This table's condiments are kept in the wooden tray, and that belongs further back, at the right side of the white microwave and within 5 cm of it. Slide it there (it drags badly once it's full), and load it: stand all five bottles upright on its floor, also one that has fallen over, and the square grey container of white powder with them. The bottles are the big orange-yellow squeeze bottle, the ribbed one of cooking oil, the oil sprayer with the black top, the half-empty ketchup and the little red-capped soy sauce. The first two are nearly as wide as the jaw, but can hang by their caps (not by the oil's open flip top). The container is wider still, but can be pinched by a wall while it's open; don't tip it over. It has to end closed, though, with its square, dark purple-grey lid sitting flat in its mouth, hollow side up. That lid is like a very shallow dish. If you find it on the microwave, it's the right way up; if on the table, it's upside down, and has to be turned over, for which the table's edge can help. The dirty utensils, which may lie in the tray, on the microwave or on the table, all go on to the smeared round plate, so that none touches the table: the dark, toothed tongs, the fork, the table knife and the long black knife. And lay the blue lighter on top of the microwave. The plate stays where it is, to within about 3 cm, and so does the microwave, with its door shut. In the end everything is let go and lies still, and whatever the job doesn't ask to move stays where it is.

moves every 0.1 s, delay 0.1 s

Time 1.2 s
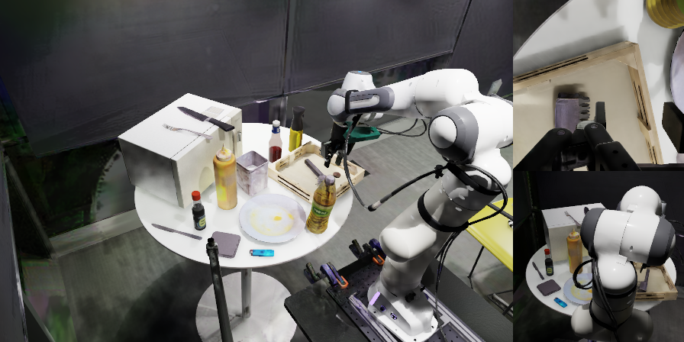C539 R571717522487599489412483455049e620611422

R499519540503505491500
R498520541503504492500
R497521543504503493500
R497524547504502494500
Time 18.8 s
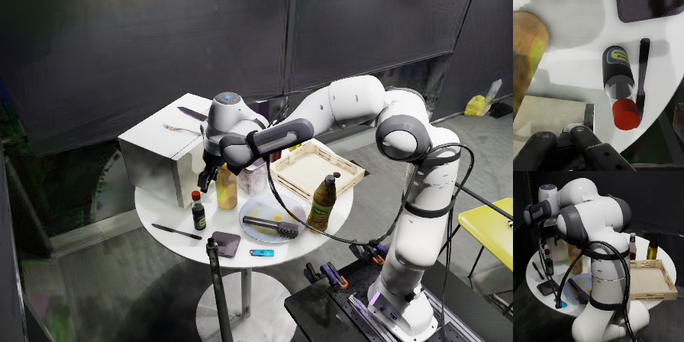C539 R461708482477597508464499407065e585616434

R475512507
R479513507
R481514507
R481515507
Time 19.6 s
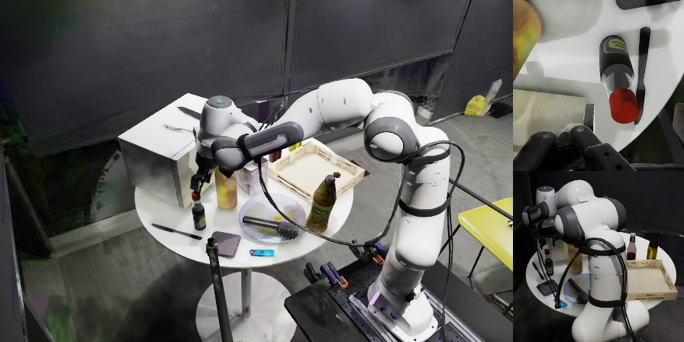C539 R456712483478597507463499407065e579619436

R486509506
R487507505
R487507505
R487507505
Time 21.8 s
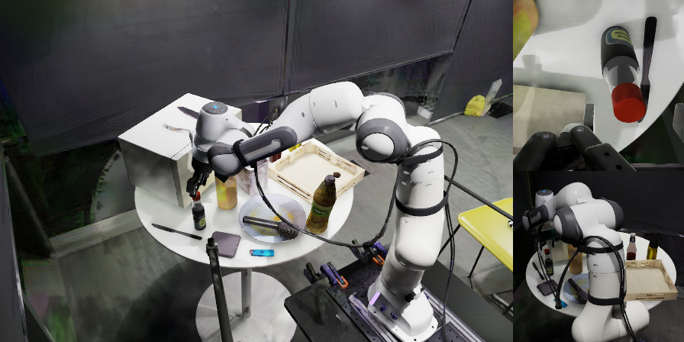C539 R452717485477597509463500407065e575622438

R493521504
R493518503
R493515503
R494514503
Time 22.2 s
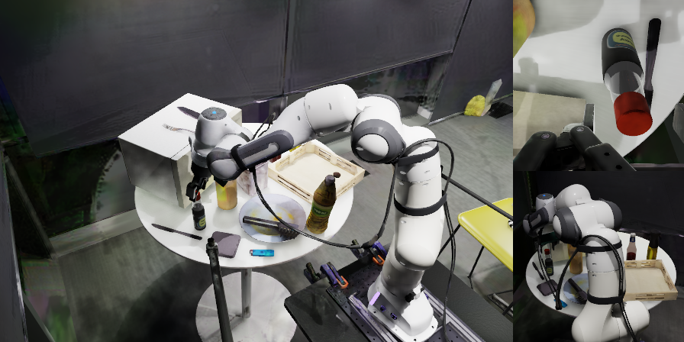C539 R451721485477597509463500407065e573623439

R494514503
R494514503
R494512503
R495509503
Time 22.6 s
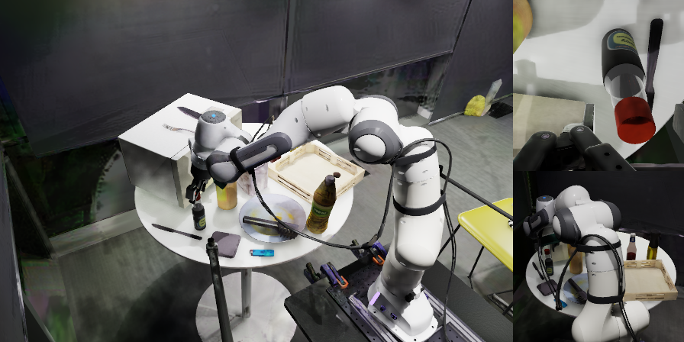C539 R450724485477597508464499407065e572624440

R495506503
R496505503
R496504503501501501460
R496504503501501501460
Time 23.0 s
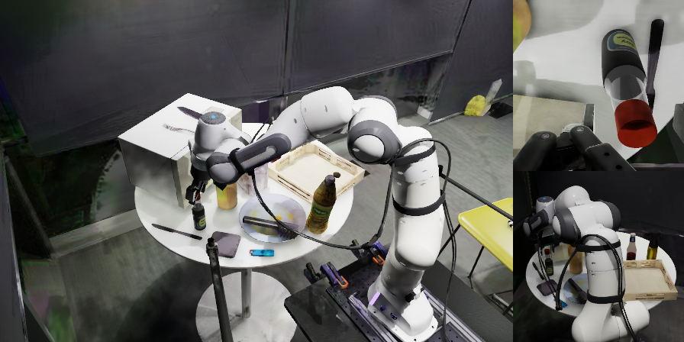C539 R450725485477597509464499407064e572624440

R496505502501501501460
R497504502500501500460
R498503501500500500460
R499500501500500500468
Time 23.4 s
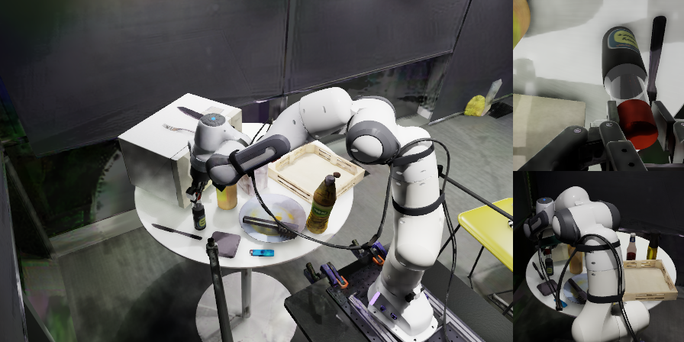C539 R449726486476597509463500407031e571625441

R499500501500500500471
R499500501500500500471
R499500501500500500471
hold
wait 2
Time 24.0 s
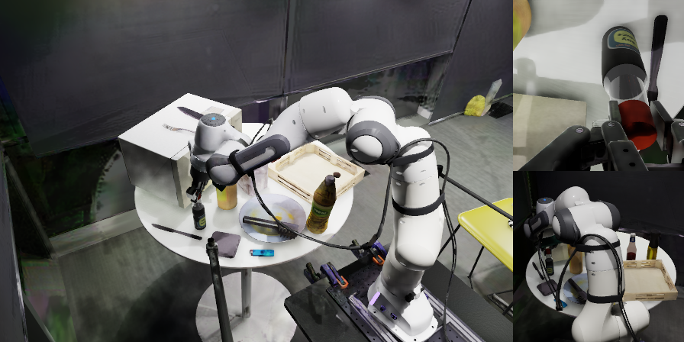C539 R449726486476597509463500407029e571625441

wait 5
R500494499
R500488498
R500476498
R500464498
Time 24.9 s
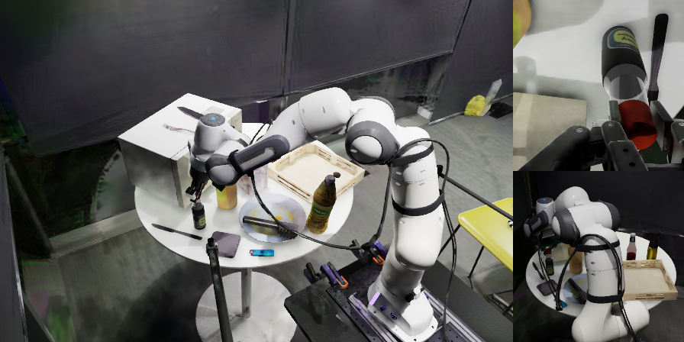C539 R449726487476597510463500407029e571625440

R508446499
R516432499
R533440501500501500490
R546454504
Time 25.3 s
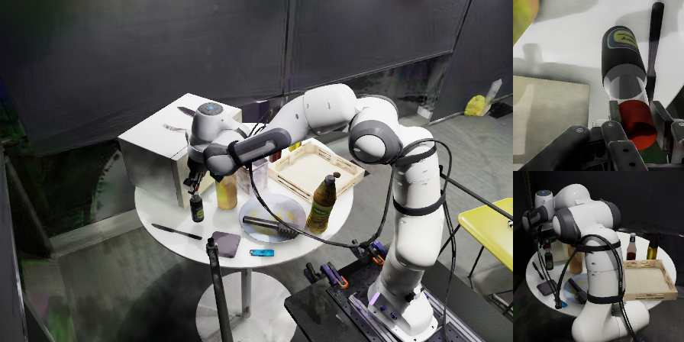C539 R448715488476596510462500407029e573623439

R556470505499501499490
R551484502
R553491503
R555493503
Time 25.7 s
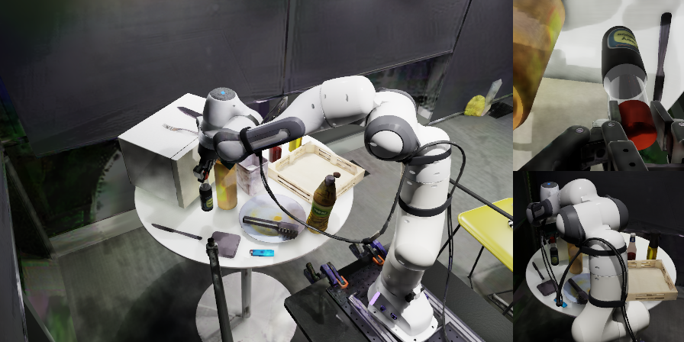C539 R458707491476596511460501408029e581618437

R559493506
R549492503
R549491506
R548492508
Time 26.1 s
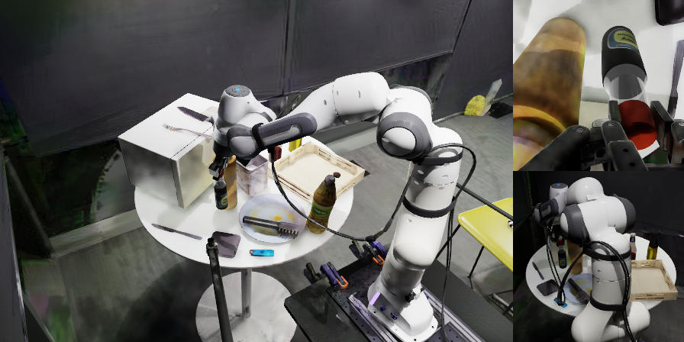C539 R470708495479597510460501408029e588615435

R552493511500499503490
R543493508500499503490
R544492510500498503490
R544492512501497503490
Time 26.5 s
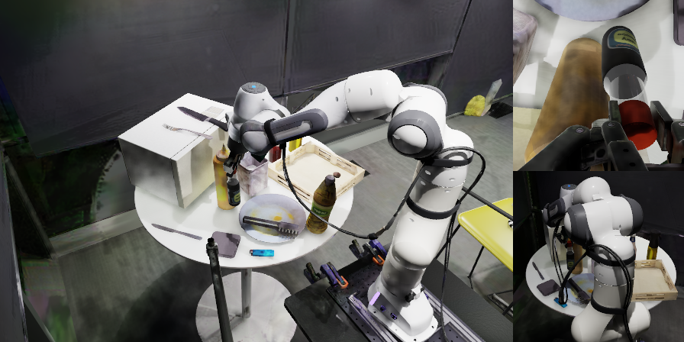C539 R481708500479597510460500408029e594613433

R547492516501496503490
R539492512501497503490
R538492514501497503490
R538492516501496503490
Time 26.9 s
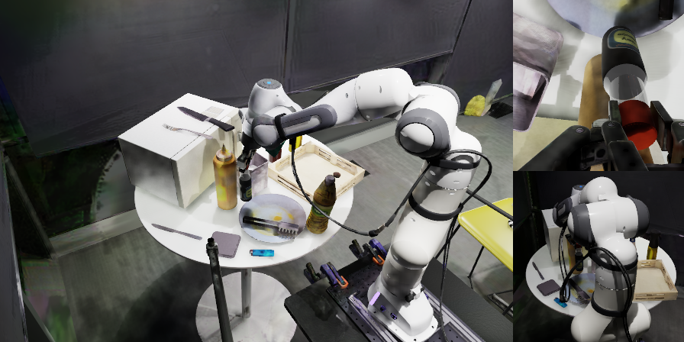C539 R492708507478597509462500408029e599612432

R541492520501496503490
R534492515501496502490
R534492517500496502490
R534491518500496502490
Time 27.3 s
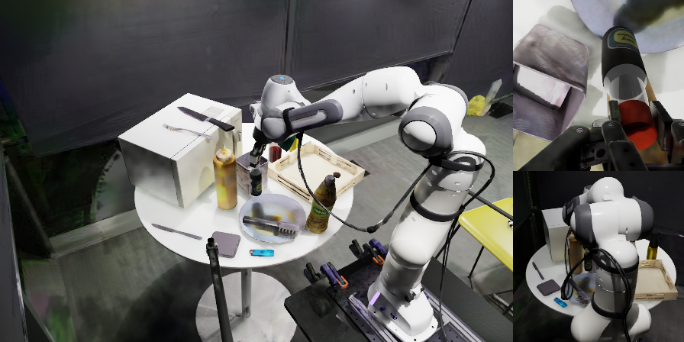C539 R501708514478597509464501407029e602612432

R537491522500496502490
R532491516500497502490
R532491517499497502490
R532490518499496502490
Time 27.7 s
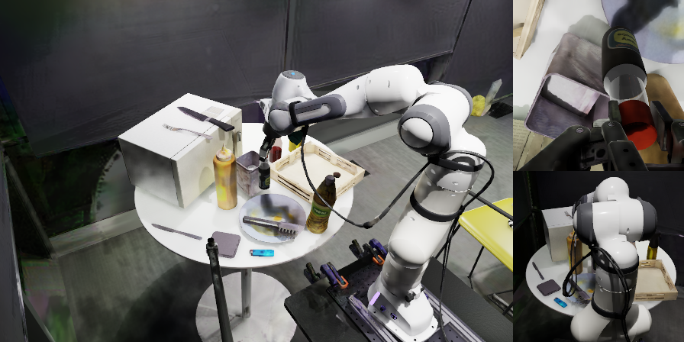C539 R509709523477597509466501406029e604612433

R535490522499496502490
R528489516499496501490
R527489519499497501490
R526488522499497501490
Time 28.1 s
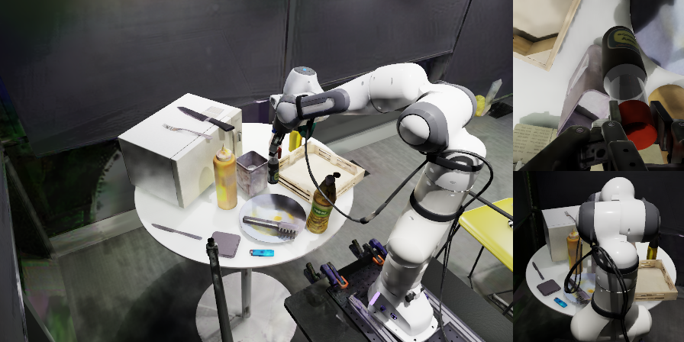C539 R518709531477597509468501405029e605612435

R528488527499497501490
R522490522499497501490
R522491525498498501490
R522492528498498501490
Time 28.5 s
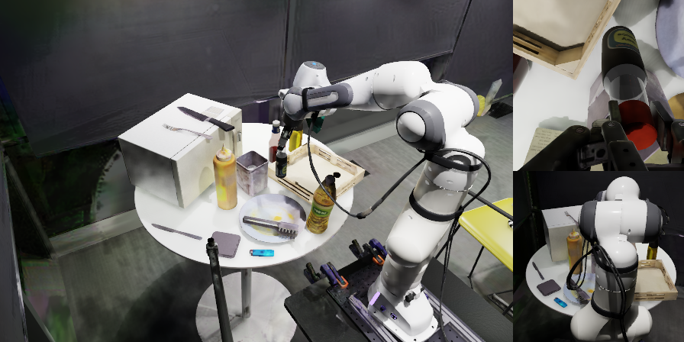C539 R526707539476597509469502405029e605612436

R524492533
R519492526
R520492528
R520491529
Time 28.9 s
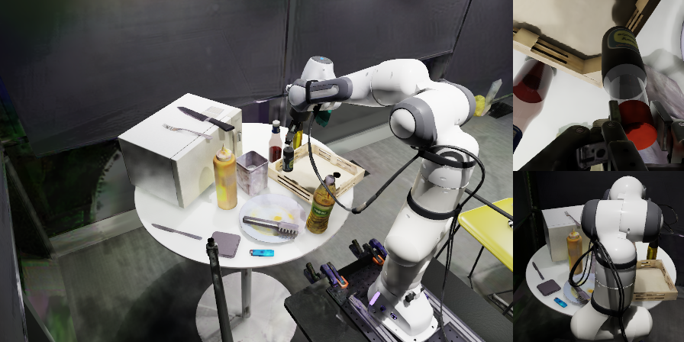C539 R533707549477597509469501405029e604613440

R523491533499499502490
R519491527
R520492528499500501490
R521491530
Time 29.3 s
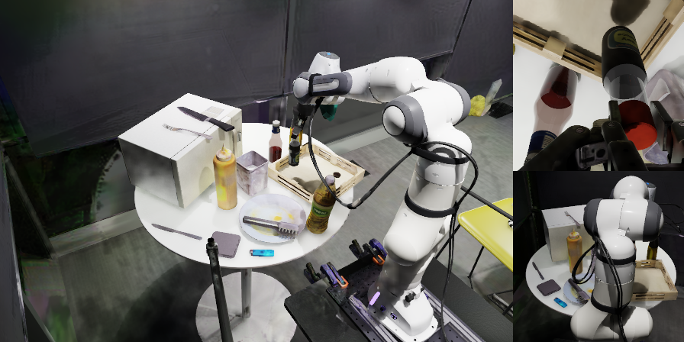C539 R540707558477597509469502405029e602614444

R523491534498501502490
R518491527
R519492529
R520492531499501502490
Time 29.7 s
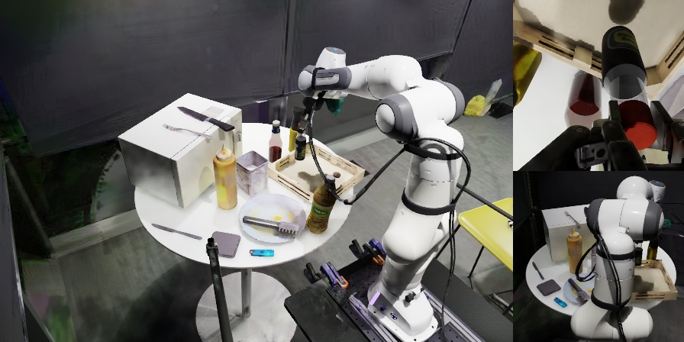C539 R547706567477597509467501406029e600616449

R523492536
R518492528
R519495530498501501490
R519497532498502502490
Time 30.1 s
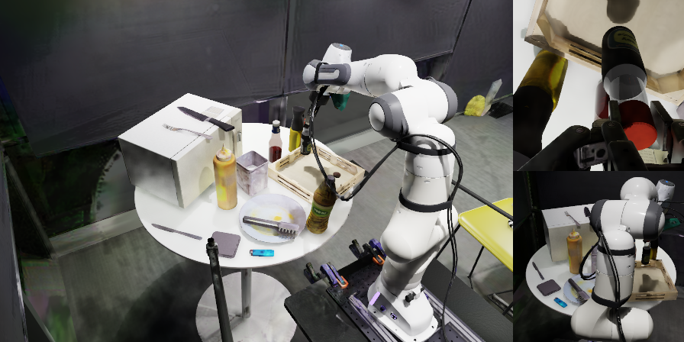C539 R554706576477597510465502406029e599619455

R521498535498502502490
R523502537499502502490
R524506538499502502490
R517514528
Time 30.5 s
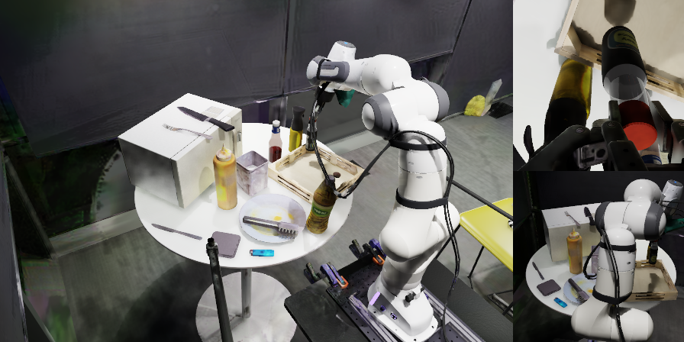C539 R561708586478597511462501408029e597623461

R509521518
R502516508
R498515504
R498512504501499503490
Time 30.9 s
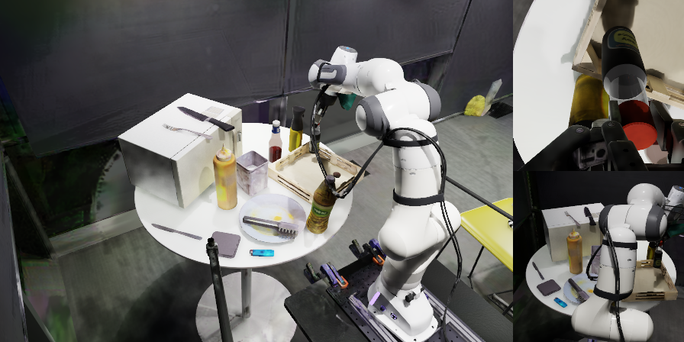C539 R565716591479597509461500408029e595627467

R498511504501500503490
R498506503501500503490
R498505501501500504490
R498504501502499504490
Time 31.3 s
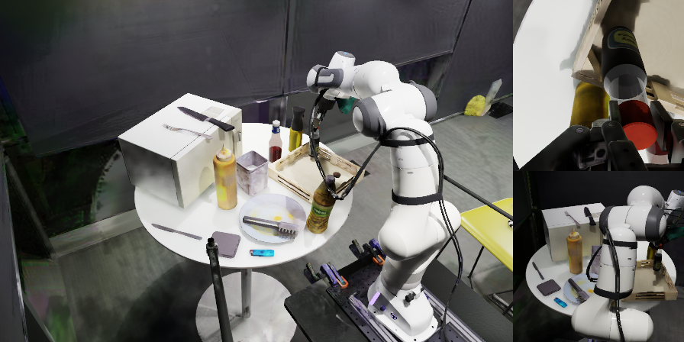C539 R565721592479598508461500408029e594629469

R499504500502499504490
R499503499502500504490
R499503498501500504490
R499503498501500504490
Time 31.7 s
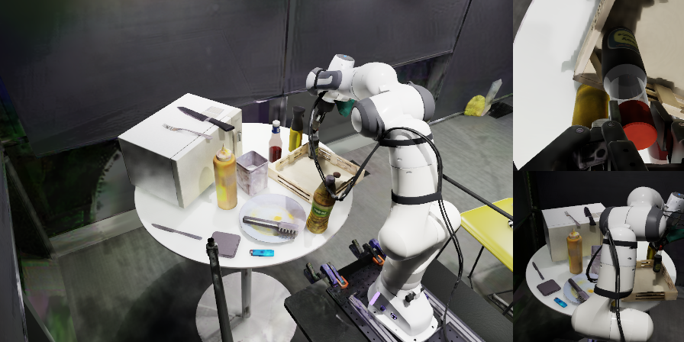C539 R564724592479597509461500408029e593630470

R499503498501500504490
R499502498501500504490
R500500497501500504490
R500500497501500504490
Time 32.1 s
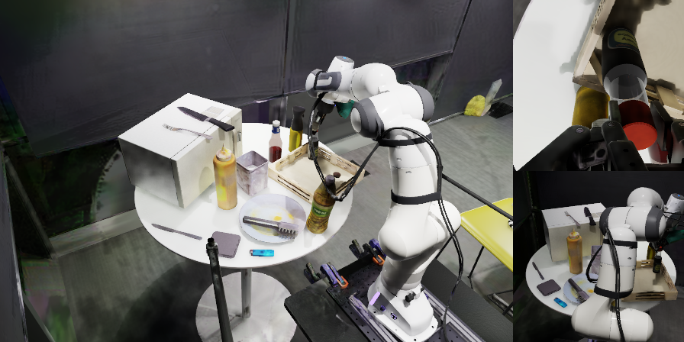C539 R564725592479597509461500408029e593630470

R500500497501500503490
R499500497501499503490
R499500497501499503490
R500500497501500503490
R501500496
R500500495
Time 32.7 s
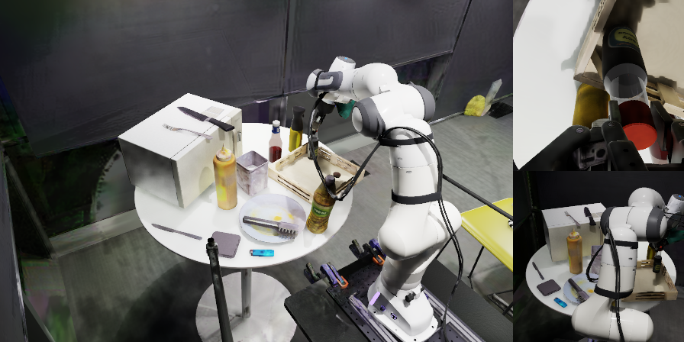C539 R564725593477597510461500408029e594630471

R500500496
R499500496
R499500497
R499500497
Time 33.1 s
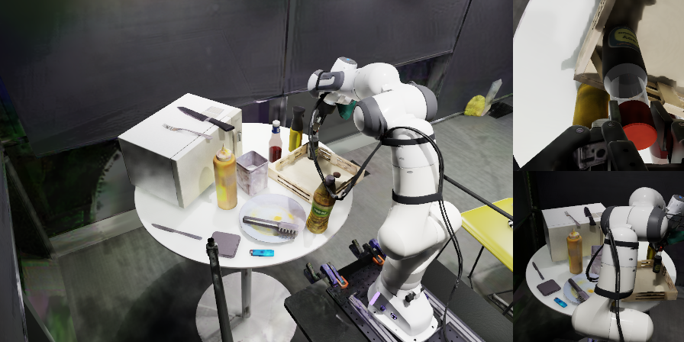C539 R565725593476597511461501408029e595629470

R499500497
R499500497499499500526
R499500497499499500526
R499500497499500500526
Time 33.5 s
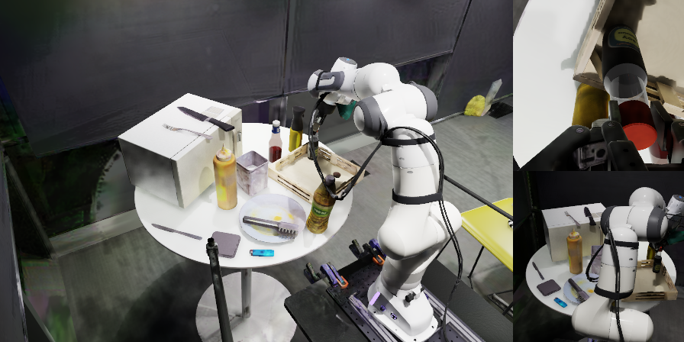C539 R564725592476597511461501408033e595629470

R500499499499500500518
R502497501500500500509
R502496502
R502497502
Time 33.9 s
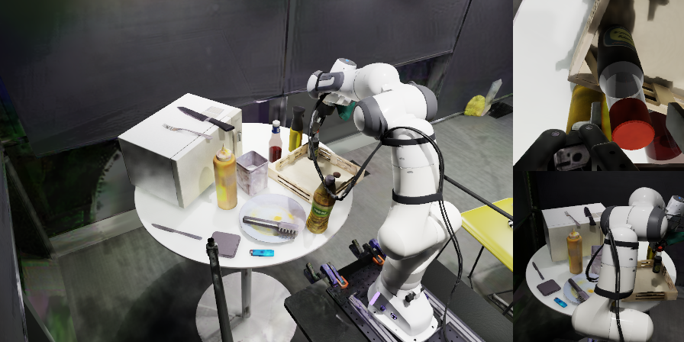C539 R564726591476597510461500408055e595629470

R502498502
R502499502
R502500502
R502500502
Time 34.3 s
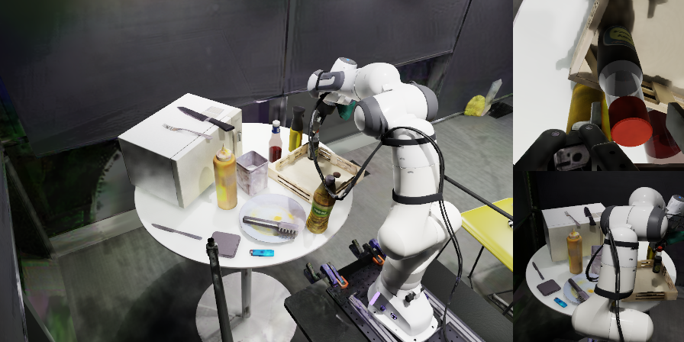C539 R564725591476597510461500408055e595629469

hold
R502491501
R503482500
R506463498
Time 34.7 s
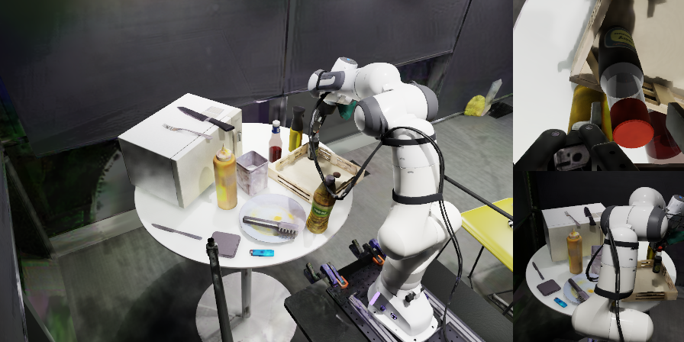C539 R565724591476597510461500408055e595628469

R509449496
R504438496
R498434496
R482451497500500497513
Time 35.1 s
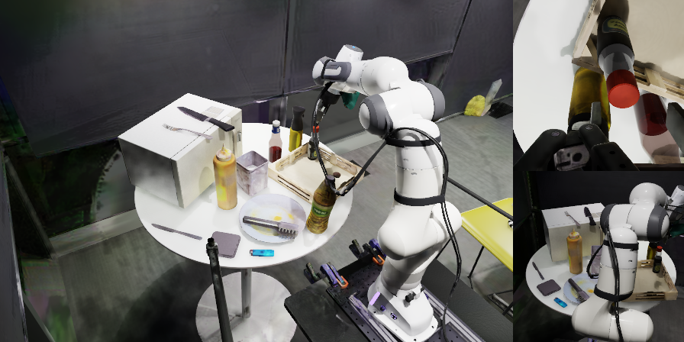C539 R565710590474596510462499407055e597626466

R468471499500500497513
R457489500499500496511
R452500501499500496500
R451503504500500496500
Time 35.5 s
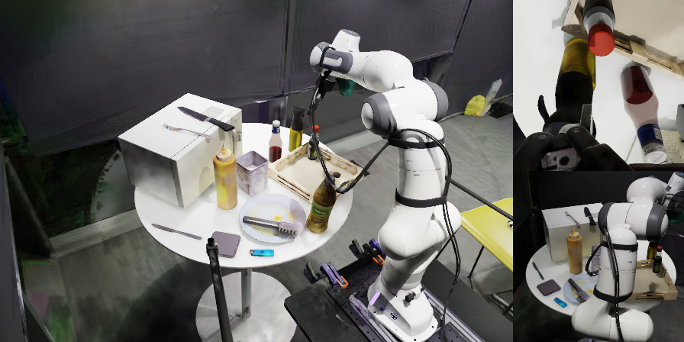C539 R557698588472596509464498407068e597624463

R453504507500501496500
R453503508500501496500
R453503508501501496500
R456503509501501496500
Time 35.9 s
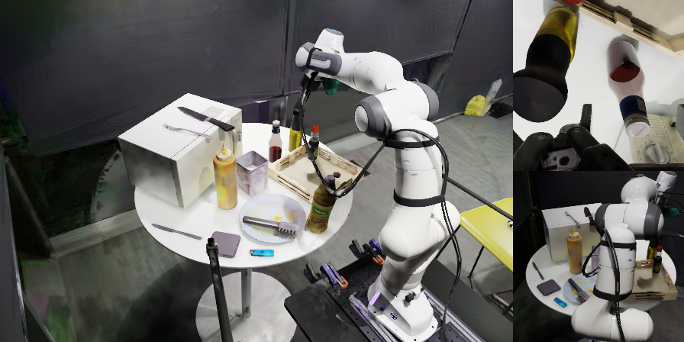C539 R542697587472596508466498406068e593626465

R469504509501501496500
R475510510501501496500
R480514510501501496500
R482517510500502496500
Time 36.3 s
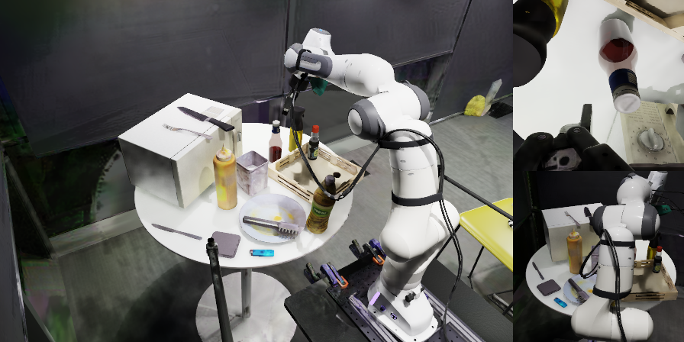C539 R532697587472596508467498406068e589629467

R482516510501502496500
R485514510501502496500
R488513509501502497500
R491513509502502497500
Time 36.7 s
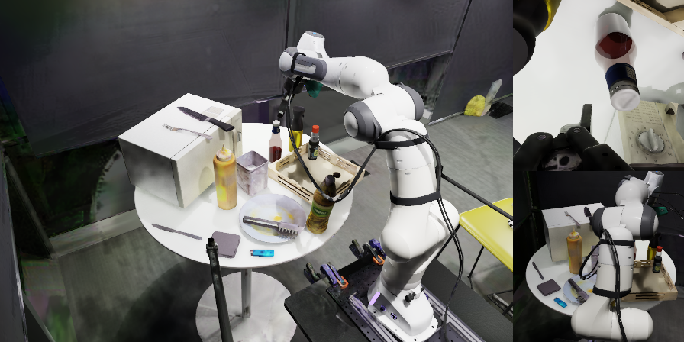C539 R528700587473596507468498405068e587631469

R493513509502502497500
R493514510502502497500
R492514510502502497500
R492513511503502497500
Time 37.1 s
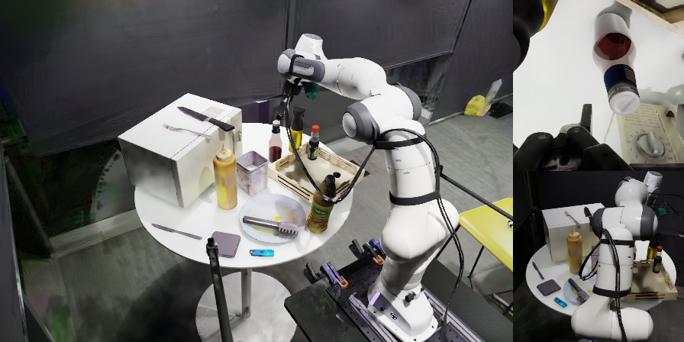C539 R527703587474596506468497405068e586632469

R493510511503503498500
R494508511503503498500
R494506511503503498500
R494506511503502498500
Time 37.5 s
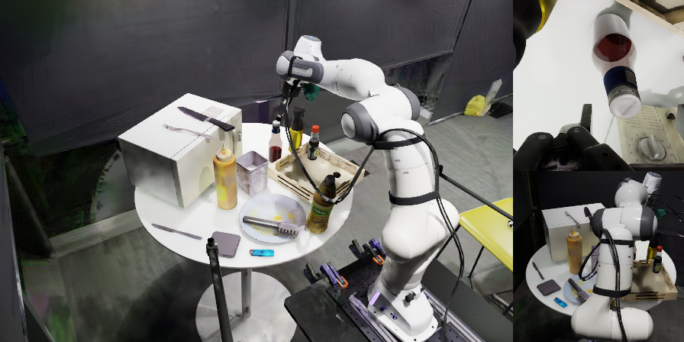C539 R526704587474596506468497405068e586632470

R494506511503502498500
R495505509503502498500
R497504506
R499502504
